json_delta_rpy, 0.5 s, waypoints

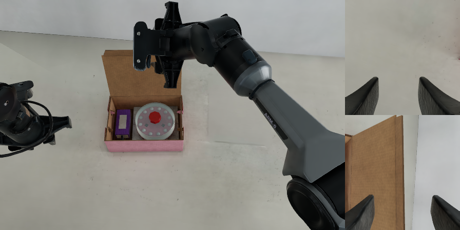R 456 55 258, 53 49 -69, 78 5 62, 57. L 264 295 144, 14 7 -99, 36 -93 -1, 39. Camera 21 -21 713, 51 5 -86, 9 -100 0

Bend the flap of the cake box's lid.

{"right": {"position": {"x": 28.7, "y": 2.7, "z": -36.8}, "rotation": {"roll": 0.9, "pitch": -2.6, "yaw": 2.7}, "grip": 0.58}, "left": {"position": {"x": 0.1, "y": 0.0, "z": 0.0}}}
